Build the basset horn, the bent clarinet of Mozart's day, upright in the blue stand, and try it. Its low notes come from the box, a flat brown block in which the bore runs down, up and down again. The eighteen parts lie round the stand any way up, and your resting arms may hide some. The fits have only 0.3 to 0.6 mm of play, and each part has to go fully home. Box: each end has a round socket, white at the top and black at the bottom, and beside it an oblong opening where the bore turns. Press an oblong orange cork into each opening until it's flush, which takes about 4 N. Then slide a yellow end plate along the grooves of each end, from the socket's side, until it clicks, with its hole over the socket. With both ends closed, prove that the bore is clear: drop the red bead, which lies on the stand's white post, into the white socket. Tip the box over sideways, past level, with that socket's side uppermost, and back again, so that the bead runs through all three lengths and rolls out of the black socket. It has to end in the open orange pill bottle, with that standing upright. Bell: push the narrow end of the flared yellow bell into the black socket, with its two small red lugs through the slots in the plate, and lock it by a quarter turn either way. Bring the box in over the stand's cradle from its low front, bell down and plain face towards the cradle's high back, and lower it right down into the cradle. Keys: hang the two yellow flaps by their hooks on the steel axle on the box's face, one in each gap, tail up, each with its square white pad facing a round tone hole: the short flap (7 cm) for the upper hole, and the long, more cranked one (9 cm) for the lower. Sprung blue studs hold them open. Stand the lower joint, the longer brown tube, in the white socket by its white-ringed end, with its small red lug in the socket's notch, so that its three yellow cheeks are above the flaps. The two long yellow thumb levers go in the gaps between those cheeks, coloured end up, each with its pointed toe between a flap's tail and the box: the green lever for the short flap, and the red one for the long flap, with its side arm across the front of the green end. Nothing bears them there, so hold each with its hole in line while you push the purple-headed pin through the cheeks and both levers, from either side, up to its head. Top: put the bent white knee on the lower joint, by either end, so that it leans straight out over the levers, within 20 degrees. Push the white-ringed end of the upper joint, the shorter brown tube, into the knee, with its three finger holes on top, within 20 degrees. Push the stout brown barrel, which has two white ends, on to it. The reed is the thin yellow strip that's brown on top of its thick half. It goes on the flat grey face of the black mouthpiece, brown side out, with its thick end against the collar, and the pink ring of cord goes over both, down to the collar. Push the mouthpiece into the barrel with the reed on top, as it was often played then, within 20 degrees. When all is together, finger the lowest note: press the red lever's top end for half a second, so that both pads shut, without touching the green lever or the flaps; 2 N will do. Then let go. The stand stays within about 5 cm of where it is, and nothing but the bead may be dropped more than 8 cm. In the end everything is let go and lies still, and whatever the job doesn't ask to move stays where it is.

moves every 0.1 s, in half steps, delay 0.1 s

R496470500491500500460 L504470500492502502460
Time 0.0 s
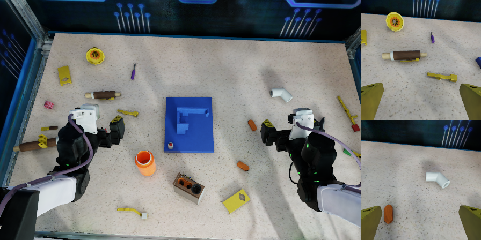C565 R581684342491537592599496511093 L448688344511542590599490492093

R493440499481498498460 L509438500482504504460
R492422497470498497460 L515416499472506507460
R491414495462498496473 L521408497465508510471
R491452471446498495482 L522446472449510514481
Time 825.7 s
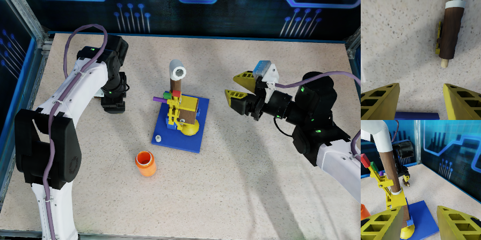C565 R535644345417517552553499585039 L456692361494599514494486599052

L423480544511498532500
L431484537510498531500
L438484537510498526500
L451490532510500520500
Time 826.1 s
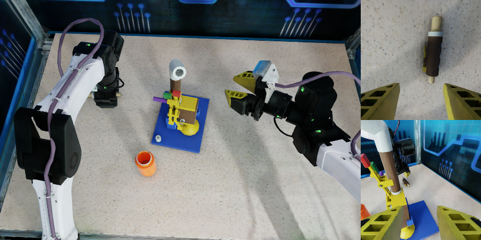C565 R535644345417517552553499585039 L449691364482597516493482598052

L460496528508500516500
L468502526509502514500
L471506527508502512500
L473510526508502512500
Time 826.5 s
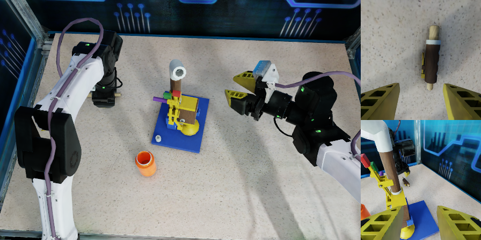C565 R535644345417517552553499585039 L447692365479596516494482598052

L473514526510502511500
L473512526510500511500
L474508524509500509500
L473500526509500509500
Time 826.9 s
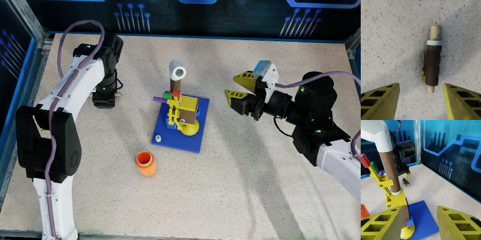C565 R535644345417517552553499585039 L447693365479596516494482598052

L475500526509500509500
L474500524509500509500
L474500524509500509500
L477500522507502510500
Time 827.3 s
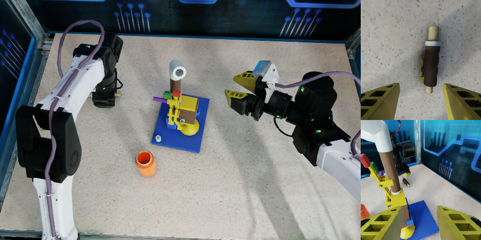C565 R535644345417517552553499585039 L446693366478596517494481598052

L483500515503502507500
L494500510
L499496507
L501492506
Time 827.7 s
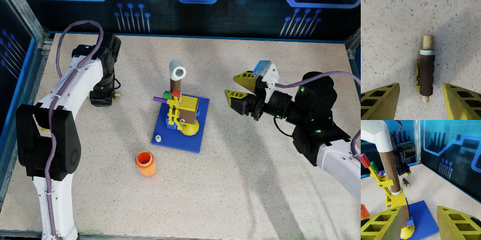C565 R535644345417517552553499585039 L443695367475595518495480598052

L503490505
L503492505
L502492504
L502492504
L503496501
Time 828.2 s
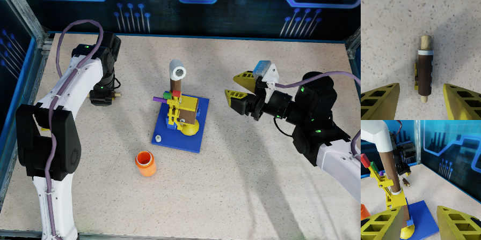C565 R535644345417517552553499585039 L443694368474595519496479598052

L503496501
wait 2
L496510500
L491518504
L486528507500502500500
L482536509
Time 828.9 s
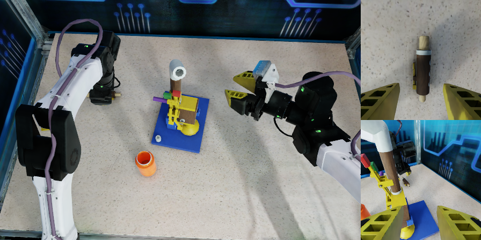C565 R535644345417517552553499585039 L443694369475595520496478597052

L487534504
L490540498
L493544495496504500500
L494544492493504499500
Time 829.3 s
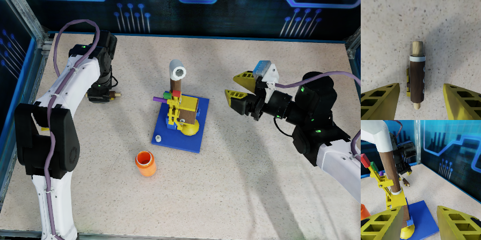C565 R535644345417517552553499585039 L441695371475594522496476597052

L494544492493502499500
L493542495495502498500
L495538494
L496538491
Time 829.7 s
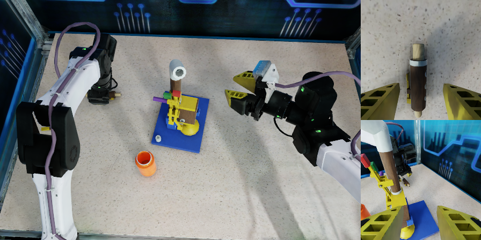C565 R535644345417517552553499585039 L440698371474594522497477597052

L496542491495502498500
L497540490493500499500
L498536487493500499500
L498530487493500499500
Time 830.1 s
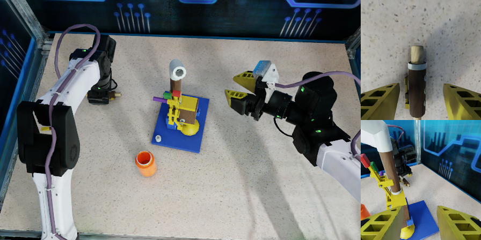C565 R535644345417517552553499585039 L440700372474594522497476597052

L499524489
L499522489
L499522489
L499522489
L500518491
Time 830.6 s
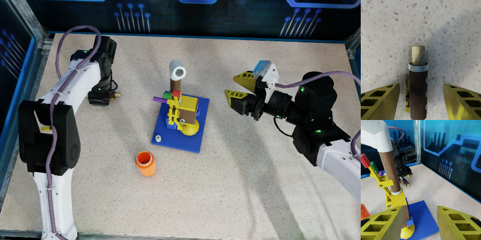C565 R535644345417517552553499585039 L440702371474594521497477597052

L500510496
hold
hold
hold
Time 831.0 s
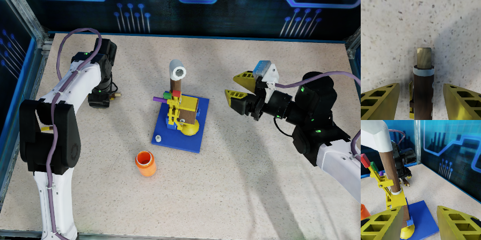C565 R535644345417517552553499585039 L439704371474595520497479598052

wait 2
L502498499501502497460
L502498499502502499460
L500496500502500499468
L502496499500500500471
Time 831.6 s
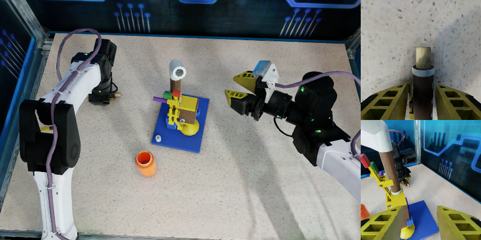C565 R535644345417517552553499585039 L439704371475595520497479598030

L501496497500500500471
L500496500500500500471
L500496500
L500496500
L502496499
L500496500
L500496500
L500496500
L499496498
L502496499
L500496500
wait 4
R480496476508498494500 L501468497
R462492454516496488500 L501442497
R456490446520494486500 L501430497
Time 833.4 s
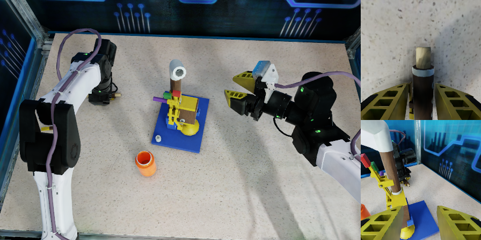C565 R534644344417518552553498585039 L439704370475595519497480598030

R460488435523496484500 L511408499507500497490
R466490434527498483500 L521394492513502494490
R466498430526500481500 L529380486514504491490
R471500430526500481500 L534374484517506490490
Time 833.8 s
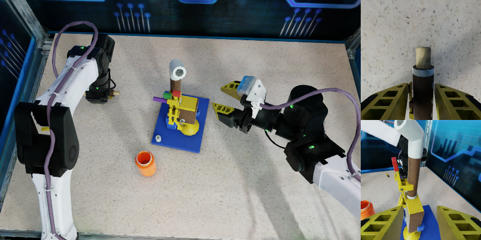C565 R526641333415516550548484586039 L440696368476596518497481598030

R478502435526500481500 L536378478517506490490
R483506442524502482500 L541388474517508490490
R487508451521502483500 L544396468514508489490
R493510457520502486500 L545404460514508487490
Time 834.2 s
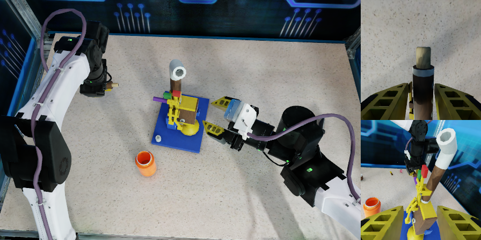C565 R520639322415516550543469584039 L443679365481595525498474597030

R497510461518504487500 L543412455511508486490
R501510475511504490500 L544416452511510486490
R503506488507504492500 L549416454513510485490
R505508497502504495500 L552420455512510483490
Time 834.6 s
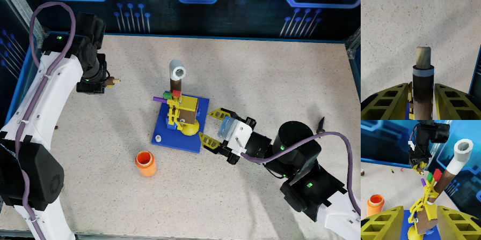C565 R519639317415515551542460582039 L448666360488594532501468595030

R504510498 L557420457514512482490
R502508495 L557422457515512480490
R502508495 L560420458516514479490
R502506495 L562420459517514476490
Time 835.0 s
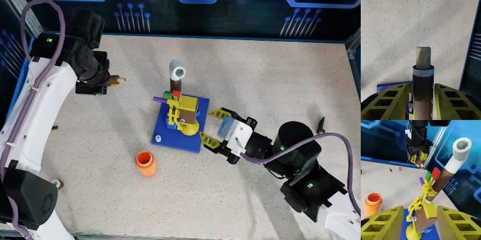C565 R519640317416516552542459581039 L455654353497593537504463593030

R502504495 L565420460517516476490
R500504496 L567424463516516474490
L567422463518516473490
L569416464520518473490
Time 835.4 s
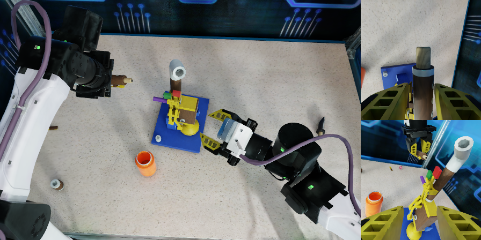C565 R520640317416517552542458581039 L463644347509590542508457590030

L569410464521518470490
L571406464523518469490
L571402464525518468490
L570398466526520467490
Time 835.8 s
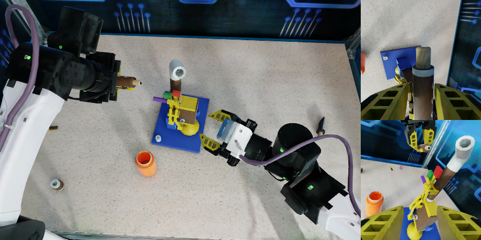C565 R519640316416517552542459581039 L470636341522586545511452587030

L569392464527520465490
L569390463527522465490
L569392463527522465490
L569390460527524465490
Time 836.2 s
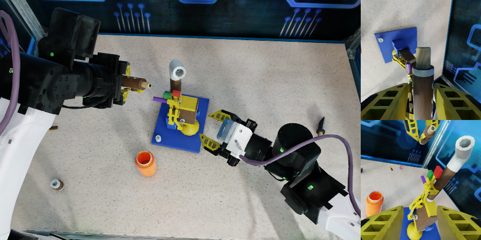C565 R519640316416517552542458581039 L478627334536580548514445582030

L570390457529524464490
L566394462527524465490
L567392459529526464490
L569390458532528460490
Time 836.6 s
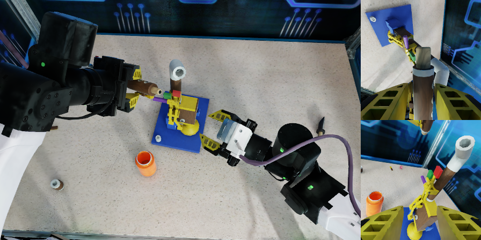C565 R519640316416517552542459581039 L486618326550573547516439578030

L563398465531524463490
L569400460532528460490
L576410459531532458490
L590440466530538457490
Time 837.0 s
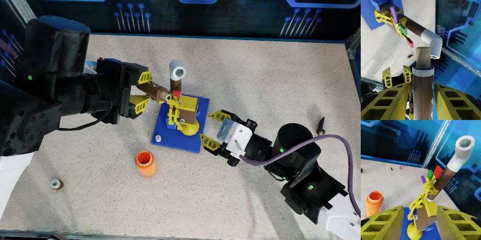C565 R519640316416517552542459581039 L493609319563562546517431570030

L595458476530540457490
L578460491527530463490
L568458503529526464490
L557458508529524464490
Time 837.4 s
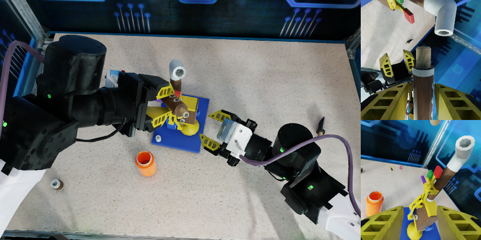C565 R519640316416517552542459581039 L503612315576553537519426565030

L554466505528522466490
L547460502526520470490
L534450506525516473490
L524444508524512475490
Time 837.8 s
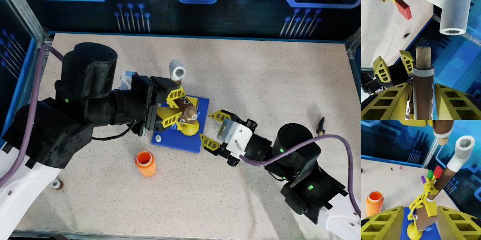C565 R519640316416517552542459581039 L507616317582546533518423561030

L517448512521508479490
L513458514518506482490
L509464518517506485490
L506470522515504486490
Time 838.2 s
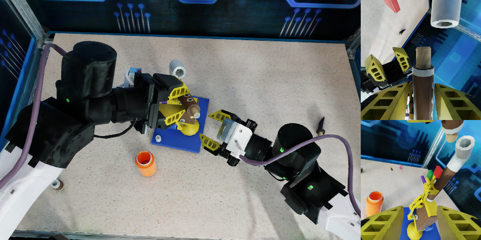C565 R519640316416517552542459581039 L509614317585542532517420558030

L508472521514504487490
L510474517514506489490
L513474514514506489490
L515474513514506489490
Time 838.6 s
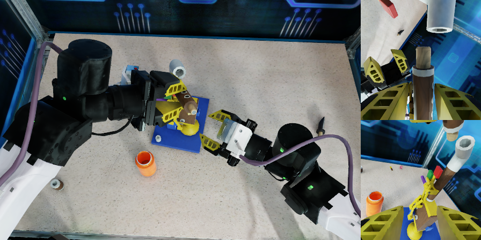C565 R519640316416517552542459581039 L508614319585541533515420558030

L515474513514506489490
L514474511514506491490
L514476511514506491490
L512476512514504491490
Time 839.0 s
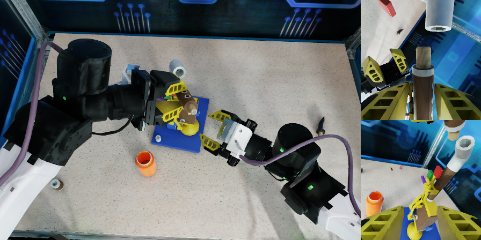C565 R519640316416517552542459581039 L508613319586539532515420557030

L510478511512502492490
L506482508510502493490
L503488505507500497490
L502496504
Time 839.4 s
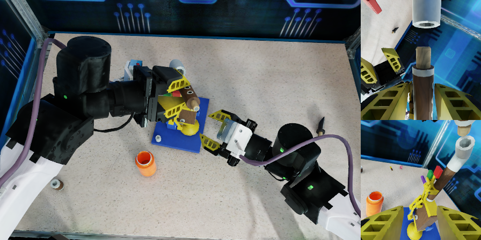C565 R519640316416517552542459581039 L509611320588535533513417553030

hold
hold
hold
hold
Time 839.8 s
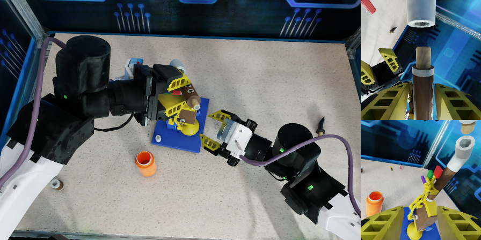C565 R519640316416517552542459581039 L510610320588534533513416552030

L500504504
L500506509498502501490
L500510513
L497510517497502504490
L498506514
L498500510499504503490
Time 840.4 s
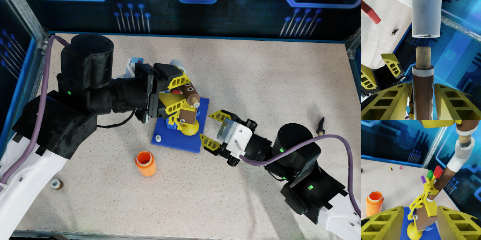C565 R519640316416517552542459581039 L509613323587536533514417554030

L497492504
L498488501
L497484499
L496484500
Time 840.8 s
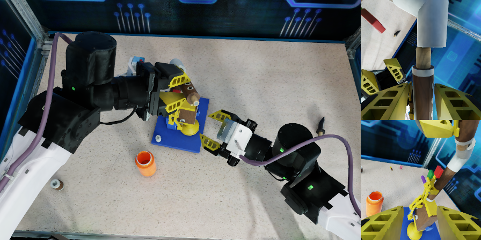C565 R519640316416517552542458581039 L509615324587537532515417554030

L495486504
L495488509
L495488507
L495488504
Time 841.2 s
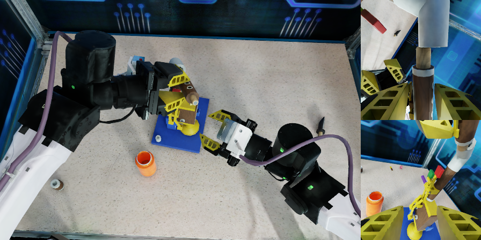C565 R519640316416517552542458581039 L509616325588537531516417554030

L495486504
L495486504
L495486504
L495486504
L496488502
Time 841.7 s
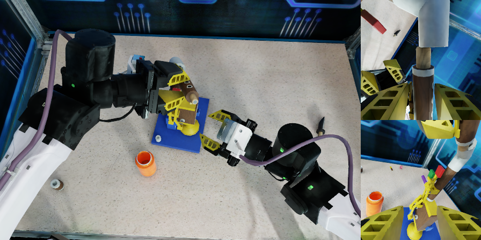C565 R519640316416517552542458581039 L509615326588537531516417554030

L496492497
L498496496
hold
hold
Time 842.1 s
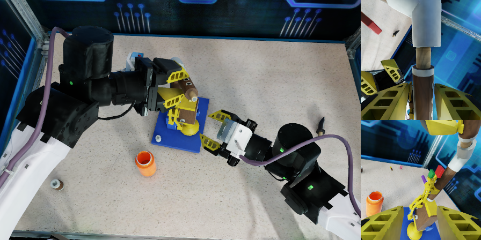C565 R519640316416517552542458581039 L509614326588536531515417554030

hold
hold
L497494499
L496488500
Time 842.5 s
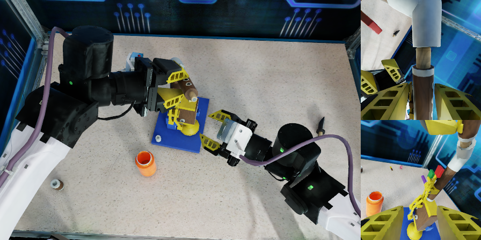C565 R519640316416517552542458581039 L509614326588537531516417554030

L493492499
L493498499
L500508496
L505510491500504500490
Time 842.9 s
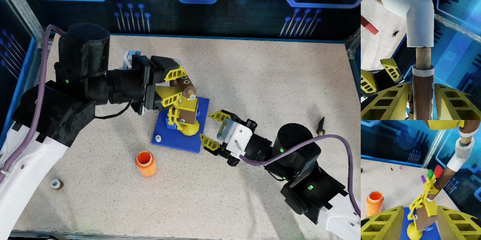C565 R519640316416517552542458581039 L508613326587537532515417554030

L509512491
L512512492
L513508494
L513506498
L509504500
L505502502
L503502501
L502502499
L503504496
L502506495
